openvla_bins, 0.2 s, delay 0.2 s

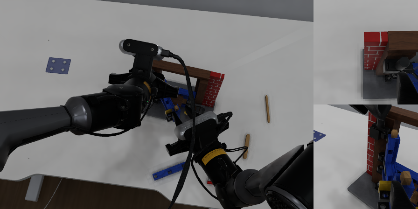R 59 23 777, -41 -64 64, 90 -40 17, 26. L -14 -60 766, 17 -28 95, 97 21 -11, 21. Camera 886, 0 -40 -92

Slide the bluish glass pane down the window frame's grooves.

128 128 128 128 128 128 68 128 128 128 128 128 128 53
